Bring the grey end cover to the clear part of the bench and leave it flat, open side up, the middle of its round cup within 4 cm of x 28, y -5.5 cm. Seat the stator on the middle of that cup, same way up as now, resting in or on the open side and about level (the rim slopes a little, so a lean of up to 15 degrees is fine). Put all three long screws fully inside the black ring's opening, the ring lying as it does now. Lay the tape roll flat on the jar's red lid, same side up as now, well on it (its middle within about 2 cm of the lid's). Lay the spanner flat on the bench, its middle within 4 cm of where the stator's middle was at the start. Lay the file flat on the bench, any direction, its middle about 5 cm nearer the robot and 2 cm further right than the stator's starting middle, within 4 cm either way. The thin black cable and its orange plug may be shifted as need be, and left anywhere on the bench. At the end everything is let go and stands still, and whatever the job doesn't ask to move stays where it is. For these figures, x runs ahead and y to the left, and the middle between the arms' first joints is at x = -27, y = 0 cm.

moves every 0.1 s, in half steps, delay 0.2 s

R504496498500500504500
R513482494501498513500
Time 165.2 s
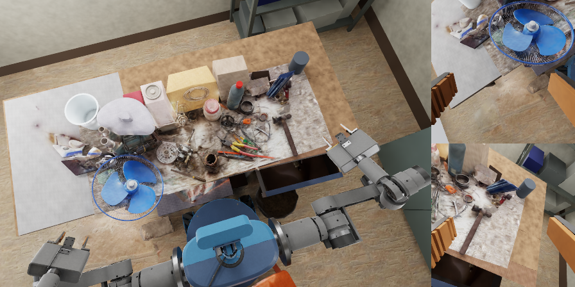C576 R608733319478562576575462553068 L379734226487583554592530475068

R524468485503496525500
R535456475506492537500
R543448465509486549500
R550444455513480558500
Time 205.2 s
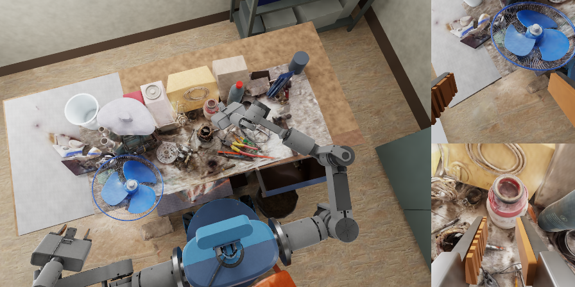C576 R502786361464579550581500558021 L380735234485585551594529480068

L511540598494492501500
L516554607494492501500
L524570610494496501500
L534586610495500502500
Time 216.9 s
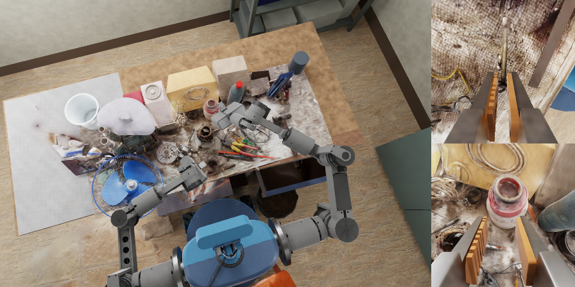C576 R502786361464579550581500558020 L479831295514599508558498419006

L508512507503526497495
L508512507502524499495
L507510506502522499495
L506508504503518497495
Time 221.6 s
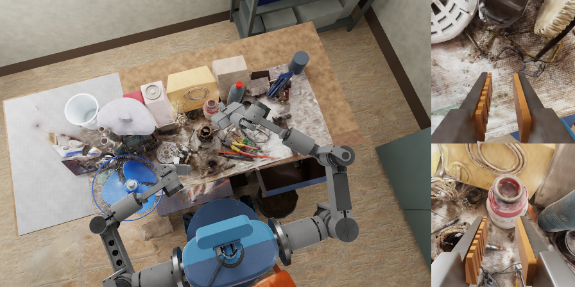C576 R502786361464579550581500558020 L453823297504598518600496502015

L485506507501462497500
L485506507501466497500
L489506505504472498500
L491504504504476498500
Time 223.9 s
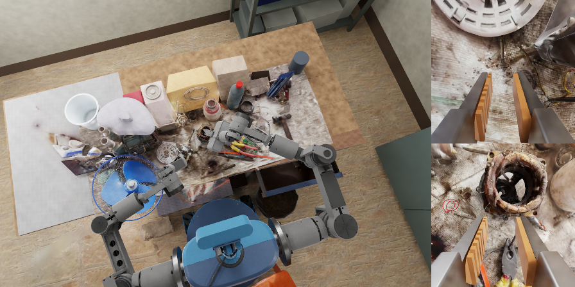C576 R493810332470593523532488594020 L448826300497598521588493548015

R486546410488452488500
R488538415490458492500
R490530425490464493500
R494522439493468494500
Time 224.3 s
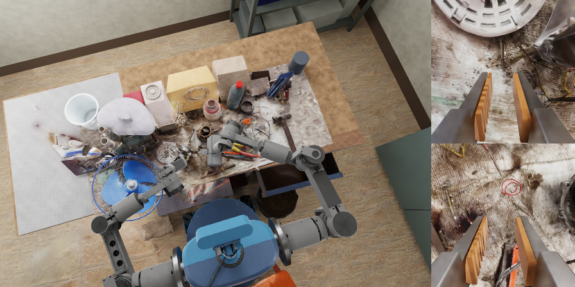C576 R489821313475597504493494600020 L448826300497598521588493548015

R495516456494478496500
R497510475497488499500
R500504491
hold
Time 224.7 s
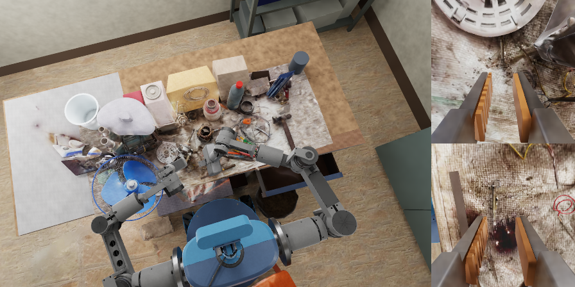C576 R488825301478597495473499596020 L448826300497598521588493548015

hold
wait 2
R490518498
R474552492500504500500
R475558487497506499500
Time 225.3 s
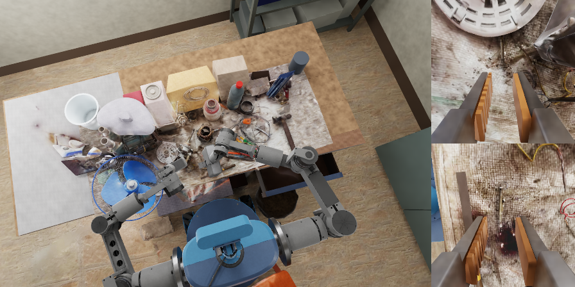C576 R487827300478597494472500596020 L448826300497598521588493548015

R489528490
R497506497
hold
hold
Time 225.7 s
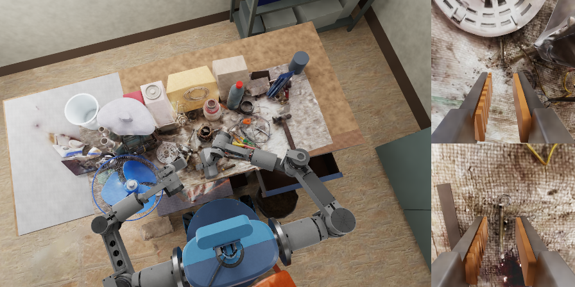C576 R484834298479597493474501597020 L448826300497598521588493548015

hold
R500502500
hold
R500504500
hold
R500502500
R500504500
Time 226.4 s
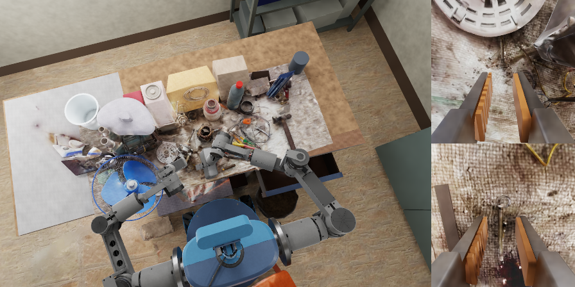C576 R484835299479597493474501597020 L448826300497598521588493548015

R500504500
R500504500
hold
R500504500
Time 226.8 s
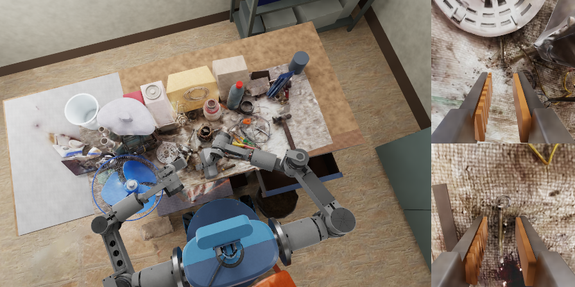C576 R484836299479597493474501597020 L448826300497598521588493548015

R500504500
R500500500
hold
R500500500
R502498499
R502496499
hold
R500500500500500500495
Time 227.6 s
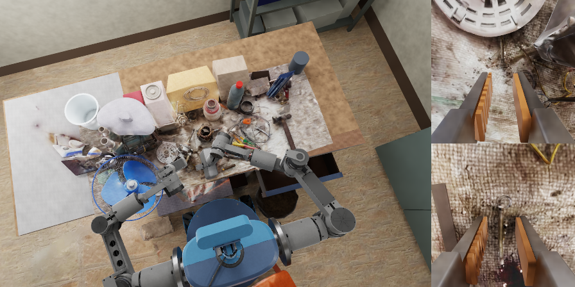C576 R484836298479597494474501597020 L448826300497598521588493548015

R500502500500500500495
R500502500500500500484
R500500500500500500485
hold
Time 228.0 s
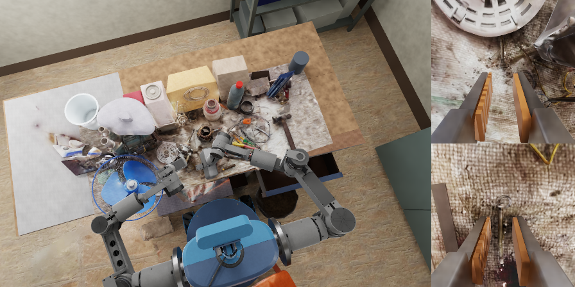C576 R484836299479597494474501597009 L448826300497598521588493548015

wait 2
R500484500
R500466500
R518458525499514503499
R536456550500526504499
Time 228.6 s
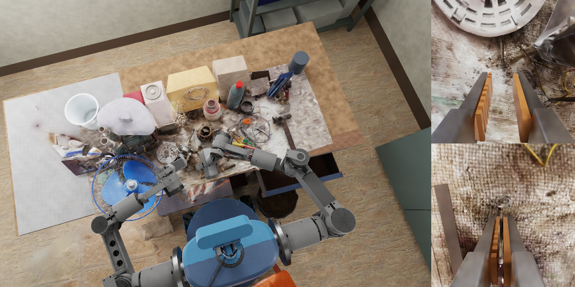C576 R484834299479597494474500597002 L448826300497598521588493548015

R543456562500528504499
R541456561500530504499
R525474535501516502499
R507494510
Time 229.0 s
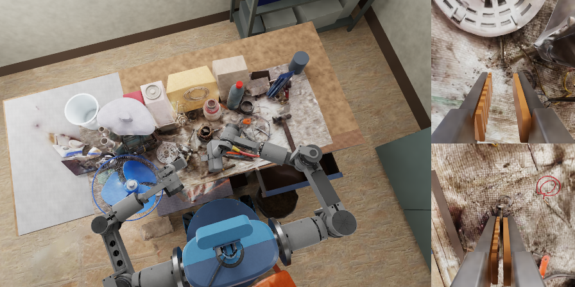C576 R491824308475597498492501600002 L448826300497598521588493548015

hold
hold
hold
hold
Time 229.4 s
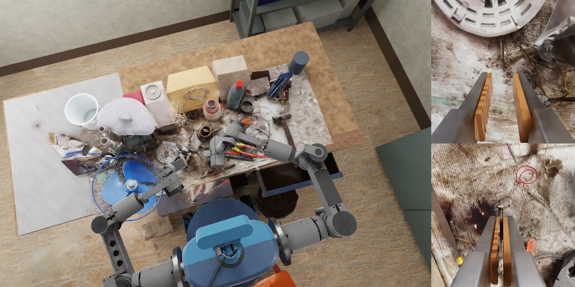C576 R493822312474597499497500600002 L448826300497598521588493548015

R507502521500510500499
R527504578502534504499
R559504645505562506499
R596506693506584508499
R632504715508594512499
R660500708510594513499
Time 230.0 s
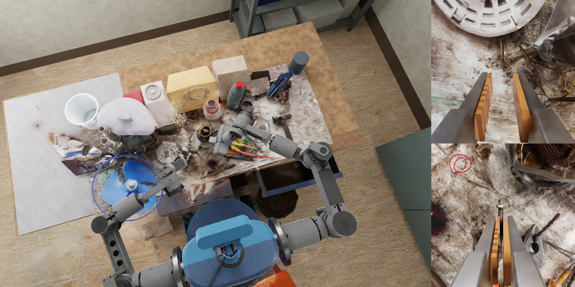C576 R502823333472596510531499595002 L448826300497598521588493548015

R669498678509584511499
R645498632509564509499
R594498576507540506499
R537498527503514501499
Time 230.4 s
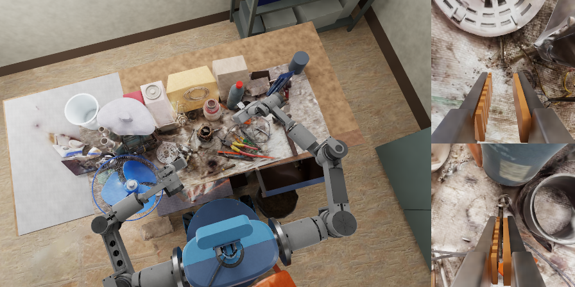C576 R535823375478592533583500555002 L448826300497598521588493548015

R506500504
hold
hold
hold
